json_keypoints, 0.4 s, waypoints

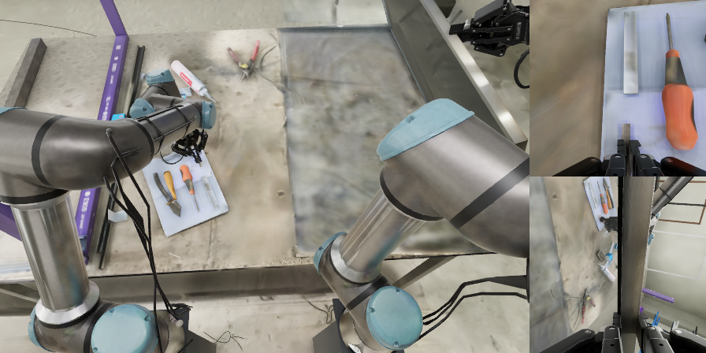R 496 -443 533, 48 76 -44, -1 51 86, 19. L 572 199 34, -29 -20 -94, -38 92 -8, 8. Camera -81 -10 934, 53 -2 -85, -6 -100 -1
{"right": {"points": [437.7, -533.8, 585.8, 496.0, -452.9, 516.3, 495.4, -433.0, 550.0]}, "left": {"points": [606.2, 222.7, 146.2, 566.4, 212.0, 32.6, 576.9, 186.2, 34.8]}}

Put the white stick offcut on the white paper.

{"right": {"points": [437.0, -519.9, 581.2, 495.3, -435.6, 517.9, 495.0, -425.0, 535.0]}, "left": {"points": [606.1, 223.8, 145.6, 562.6, 221.9, 31.2, 580.8, 178.0, 35.0]}}
